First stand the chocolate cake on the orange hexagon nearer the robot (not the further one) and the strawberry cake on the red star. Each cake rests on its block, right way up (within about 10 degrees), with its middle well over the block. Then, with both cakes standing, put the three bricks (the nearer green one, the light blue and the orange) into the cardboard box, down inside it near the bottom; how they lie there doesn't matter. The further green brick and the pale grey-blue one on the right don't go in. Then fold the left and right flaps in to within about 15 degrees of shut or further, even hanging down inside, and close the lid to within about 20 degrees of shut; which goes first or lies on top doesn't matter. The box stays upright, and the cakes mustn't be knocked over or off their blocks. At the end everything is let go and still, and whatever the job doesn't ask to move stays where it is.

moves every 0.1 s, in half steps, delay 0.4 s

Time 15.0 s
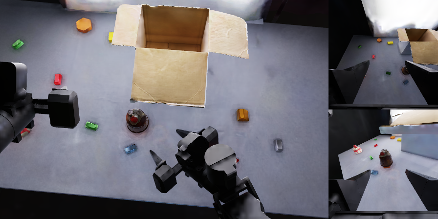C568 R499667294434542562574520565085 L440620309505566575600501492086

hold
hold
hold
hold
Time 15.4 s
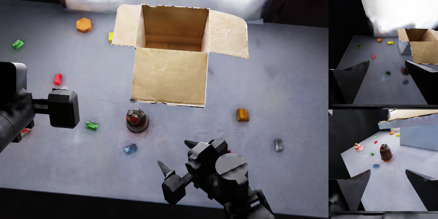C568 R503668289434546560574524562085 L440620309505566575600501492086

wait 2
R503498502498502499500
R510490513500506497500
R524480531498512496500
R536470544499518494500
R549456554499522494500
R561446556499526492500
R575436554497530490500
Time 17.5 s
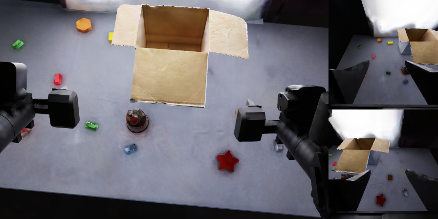C568 R553626305492560579600507504085 L440620309505566575600501492086

R509492492
hold
hold
hold
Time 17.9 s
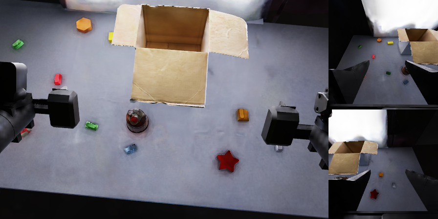C568 R563618299505563578600502492085 L440620309505566575600501492086

hold
L484522508496494499500
L440578521484480500500
L385646523472464500500
L349692503462454496500
L344700471461452492500
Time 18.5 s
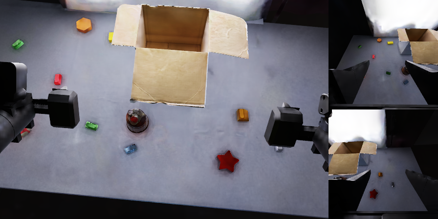C568 R563617298506563578600502491085 L440621310505566575600501493086

L370670448466458491500
L422612454479474494500
L471544479492490497500
L495508496
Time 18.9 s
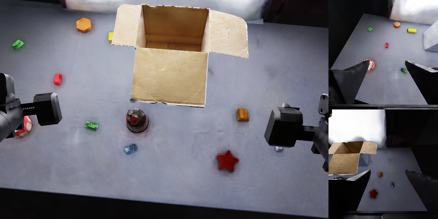C568 R563617298506563578600502491085 L412655310487582556597501522086

hold
hold
hold
L497508508
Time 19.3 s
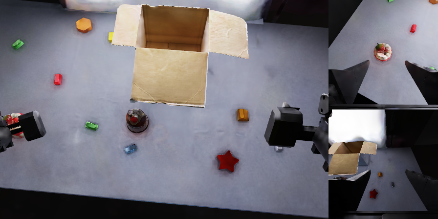C568 R563617298506563578600502491085 L402669304483587546594500534086

L494520511
L490526513500498500500
L492524514
L493520512
L494520511
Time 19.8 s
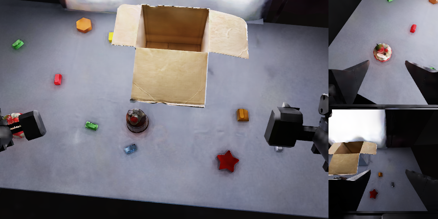C568 R563617298506563578600502491085 L402670304484587546594500533086

L495516506
L498512506502498501500
L496514505
L495514506
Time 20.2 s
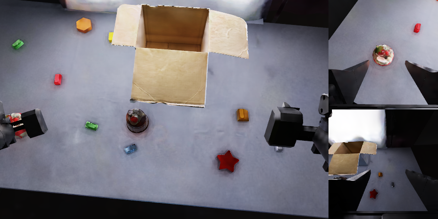C568 R563617298506563578600502491085 L400675307484587546594500534086

L495514506
L496512505
L496510505
L496510505
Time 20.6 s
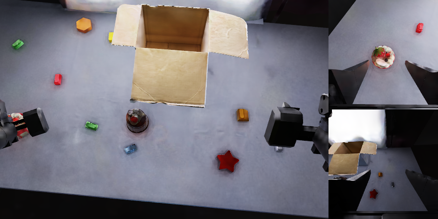C568 R563617298506563578600502491085 L400677309483587547594500534086

L498508506
L499508504
L496508505
L496508505
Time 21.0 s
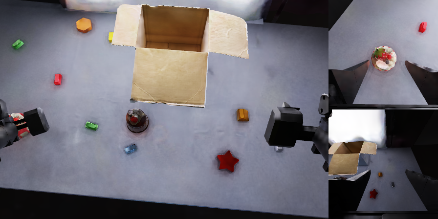C568 R563617298506563578600502491085 L399680310483587547594500535086

L496508505
L496506505
L498508503
L498506503
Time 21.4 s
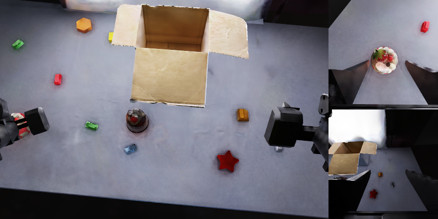C568 R563617298506563578600502491085 L398682311483587546594500535086

L499504504
L496504502
L496504502500498500460
L499502502500498500460
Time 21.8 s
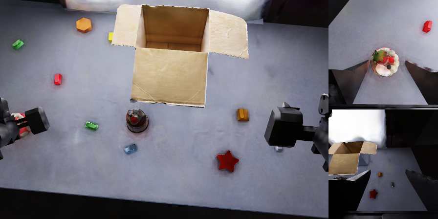C568 R563617298506563578600502491085 L398683312483587547594500535086

L499500502500500500463
L499500502500500500475
L500502500500500500475
L499498502500500500475
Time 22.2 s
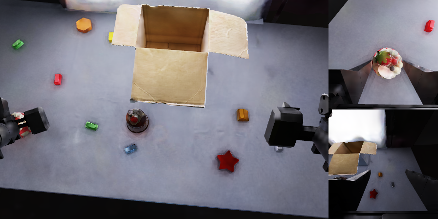C568 R563617298506563578600502491085 L397684312483587546594500535066

hold
L513494500
L544480499500506500490
L587462493498514499490
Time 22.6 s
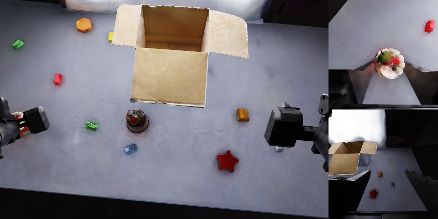C568 R563617298506563578600502491085 L397684312483587546594500535060

L620448480498522499490
L639438462497526500490
L644436443499528502490
L639436424500528500490
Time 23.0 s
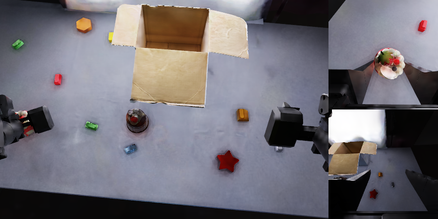C568 R563617298506563578600502491085 L406680312485587547595500530060

L623444411500528500490
L597454406499528502490
L571464413499524502490
L550474430500518500490
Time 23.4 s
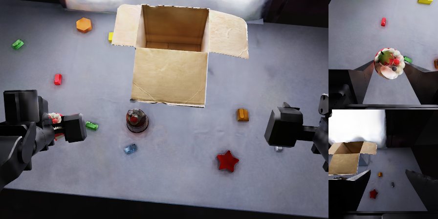C568 R563617298506563578600502491085 L431668304493588548599501513060

L528486455500510500490
L508494483
hold
hold
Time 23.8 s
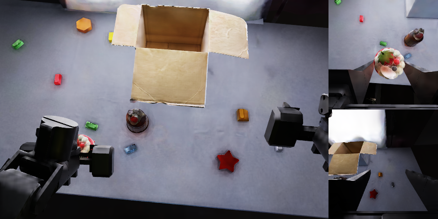C568 R563617298506563578600502491085 L450659287502588548600501495060

hold
hold
hold
L508498503500504500490
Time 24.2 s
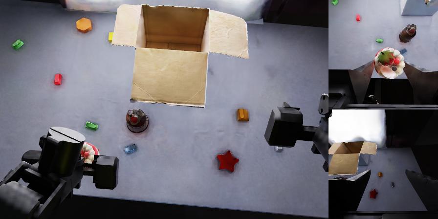C568 R563617298506563578600502491085 L452658283503588548600501493060

L527496514500510500490
L557492527500520500490
L587492538500530500490
L615496545501540498490
L641502545501546498490
L661512535498550499490
L676524522498552499490
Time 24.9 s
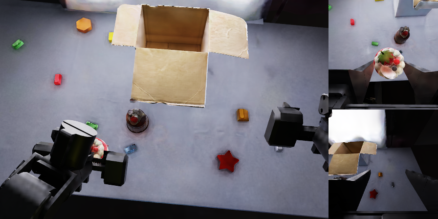C568 R563617298506563578600502491085 L460657287507588548599502483060

L680534507501552498490
L681542490502550497490
L669550476501548498490
L651552467501542498490
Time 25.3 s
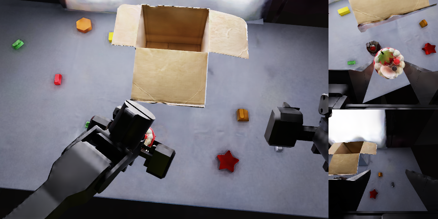C568 R563617298506563578600502491085 L489659295522588543588501453060

L624550463501536498490
L593540466501526498490
L556524478500516500490
L520508491500506500490
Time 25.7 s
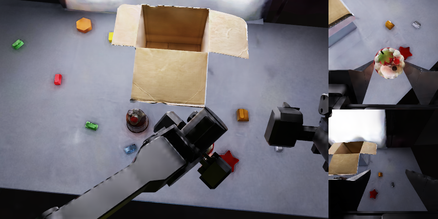C568 R563617298506563578600502491085 L524669292536587533567500425060

L503502500
hold
hold
hold
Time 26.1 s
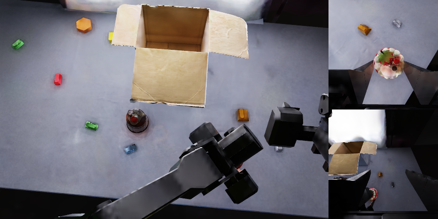C568 R563617298506563578600502491085 L540676287541587527554500416060

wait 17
L500504500
L500508500
L498510499
L498512499
L498510499
L498512499
L500510500
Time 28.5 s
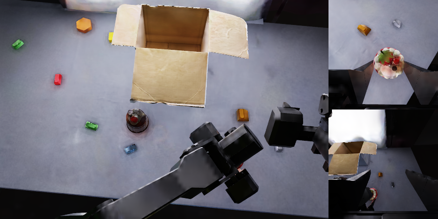C568 R563617298506563578600502491085 L540677287541587527554500416060

L501510498
L500508500
L498506499
L498502499500500500526
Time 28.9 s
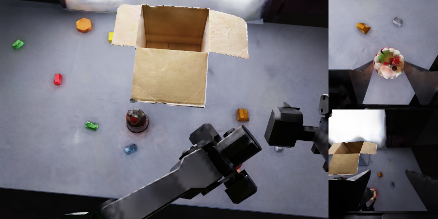C568 R563617298506563578600502491085 L540679287541587527554500416060

L498500499500500500526
L500500500500500500524
hold
hold
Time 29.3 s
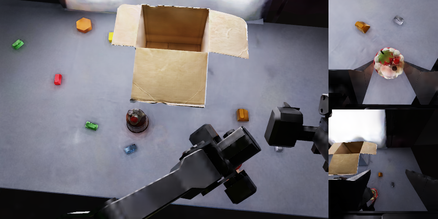C568 R563617298506563578600502491085 L540680287541587527554500416061

hold
hold
L481488488498492503500
L442468464491474508500
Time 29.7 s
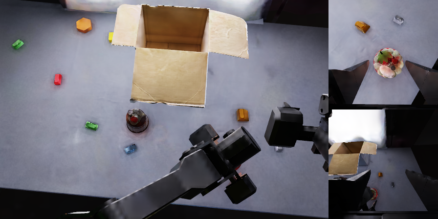C568 R563617298506563578600502491085 L540680287541587527554500416086

L407456444489460511500
L418462453493464509500
L459484478498482506500
L489498494
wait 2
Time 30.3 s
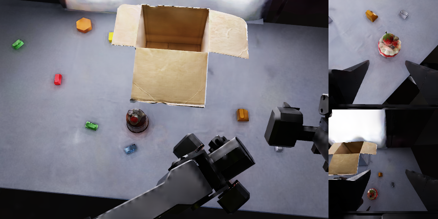C568 R563617298506563578600502491085 L528673279532590529568499427086

hold
L496500502497498500500
L487500507497490500500
L475498519493478499500
L462494526490466500500
L450492532487458500500
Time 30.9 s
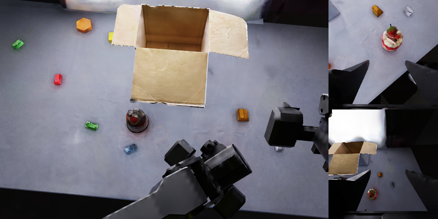C568 R563617298506563578600502491085 L525672278529591530572500430086

L440488534487448500500
L429486538486440499500
L420486536486434499500
L414484534486428499500
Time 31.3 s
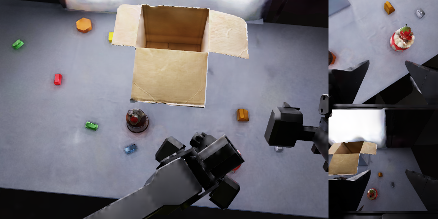C568 R563617298506563578600502491085 L518671282523593529584496447086

L408482529486424499500
L405480527488422499500
L401480522490422500500
L404476516490420500500
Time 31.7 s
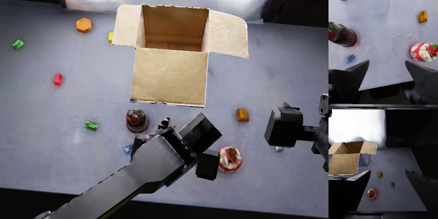C568 R563617298506563578600502491085 L505668289512595528598493483086

L407476508490422500500
L412476502492426501500
L417480498493430502500
L424478493496434502500
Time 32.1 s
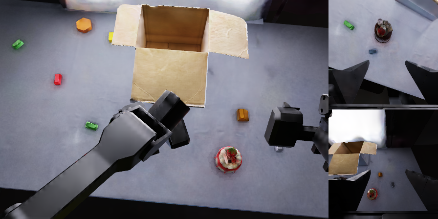C568 R563617298506563578600502491085 L483664293496598522590494544086

L432480489498442503500
L443482491498450503500
L456484491498460503500
L468488492498472503500
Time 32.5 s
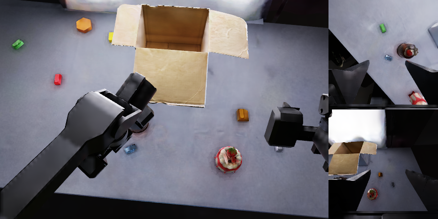C568 R563617298506563578600502491085 L468660293487598514563497578086

L481492495499484502500
L493496499502492501500
hold
hold
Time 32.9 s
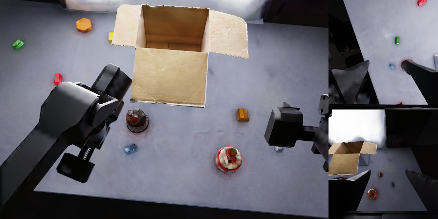C568 R563617298506563578600502491085 L457656291481598506532500595086

hold
hold
hold
hold
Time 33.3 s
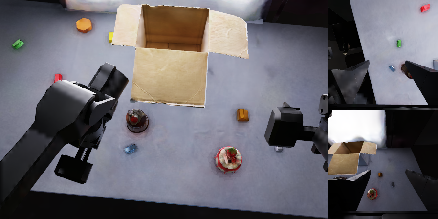C568 R563617298506563578600502491085 L456656291480598506529500596086

L495522526
L479572585
L459618626
L455608605
L476552550
L497510510
hold
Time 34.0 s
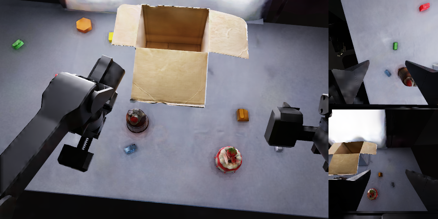C568 R563617298506563578600502491085 L452668305480598506529500596086

hold
hold
hold
L497508500500500500460
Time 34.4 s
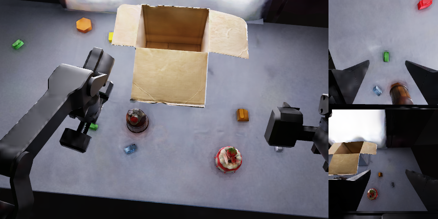C568 R563617298506563578600502491085 L449675311480598506529500596086

L496516502500502500460
L494520501500502500473
L497520500500502500494
L497518500500500500510
L497514500
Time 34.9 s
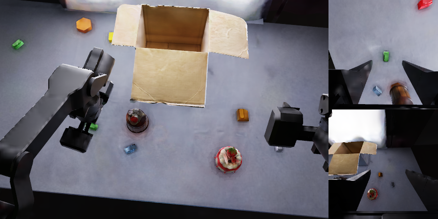C568 R563617298506563578600502491085 L448677311480598506529500596050

L497512500
L498512499
L497512500
L497512500
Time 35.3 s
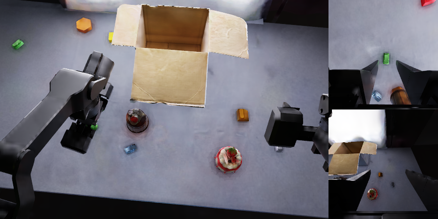C568 R563617298506563578600502491085 L448680311480598507530499595042

L497510500
L500508500
L498510499498502499500
L498510499
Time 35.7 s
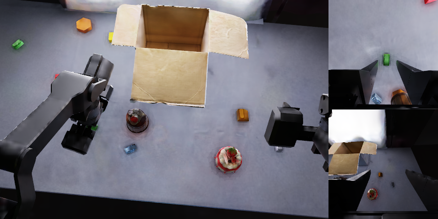C568 R563617298506563578600502491085 L448682311480598507530499595043

L497510500
L497510500
L498510499
L498508499
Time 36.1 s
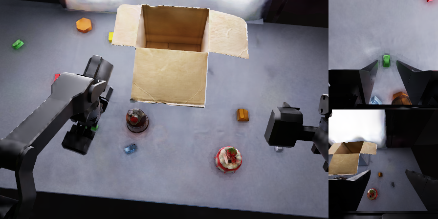C568 R563617298506563578600502491085 L447684311481598507530500595043

L500506500
L500506500499502502460
L498506499499502502460
L498502499500500500471
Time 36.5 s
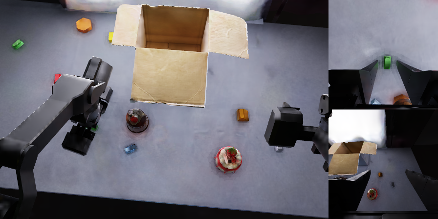C568 R563617298506563578600502491085 L447685311481598507530500595043

L498502499500500500487
L498502499500500500487
L501500498500500500487
hold
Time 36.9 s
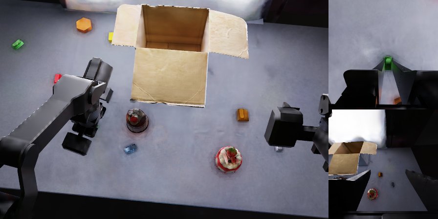C568 R563617298506563578600502491085 L447686312481598506531500595013

L502496504500504500490
L505484517503512500490
L512462533510522500490
L521442547516532500490
L528424558520540501490
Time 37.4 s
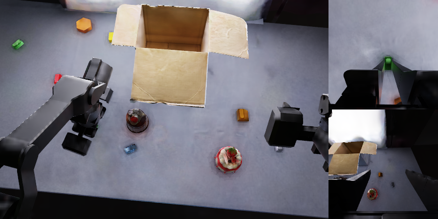C568 R563617298506563578600502491085 L447686312481598507531499595013

L529408564523548503490
L530394562526552505490
L530384559527552508490
L530378552530550511490
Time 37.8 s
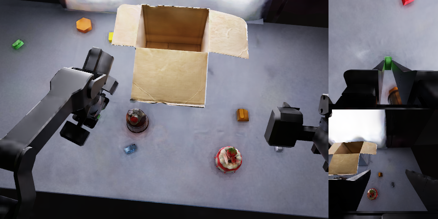C568 R563617298506563578600502491085 L450676321484597520550491586013

L529378544530548514490
L525384533529546515490
L521394525526540515490
L516408515522532515490
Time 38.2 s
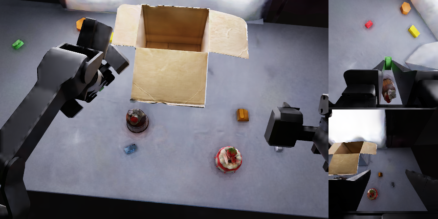C568 R563617298506563578600502491085 L456657332489592539574481564013

L513432510515522510490
L506460505509514507490
L502484501505506504490
hold
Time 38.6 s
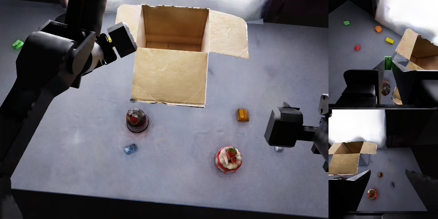C568 R563617298506563578600502491085 L460635339496582558592480535013

hold
hold
hold
hold
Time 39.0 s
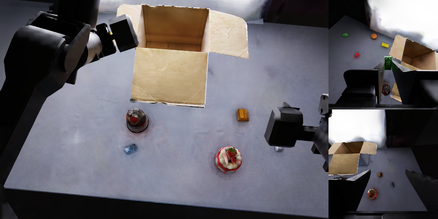C568 R563617298506563578600502491085 L462627340498578563595482526013

L510502510502504501490
L534514537505512507490
L571530571510522510490
L603548592514530514490
L621560598519536518490
L629568589521536519490
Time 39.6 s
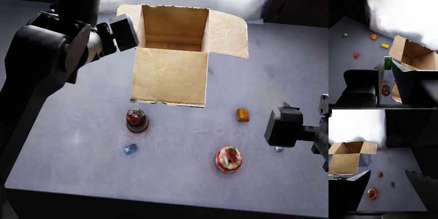C568 R563617298506563578600502491085 L463628341498577564595482524013

L621568573519532518490
L600558551514526514490
L563540530508516509490
L526516513505506504490
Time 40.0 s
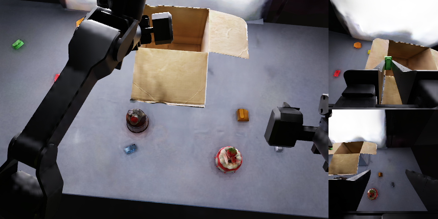C568 R563617298506563578600502491085 L483638359505570571600491501013

L502504504
hold
hold
hold
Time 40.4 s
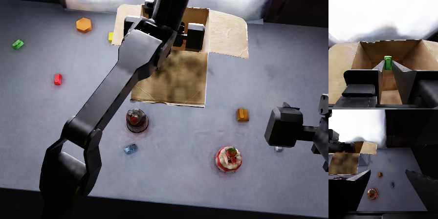C568 R563617298506563578600502491085 L501649367511565575599500485013

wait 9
L500500500500500500533
L502498497500500500533
L500500497500500500529
L498498499500500500508
hold
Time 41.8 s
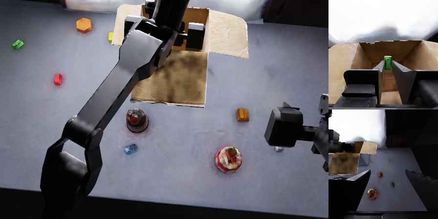C568 R563617298506563578600502491085 L500649368511565575599500485015

hold
hold
hold
hold
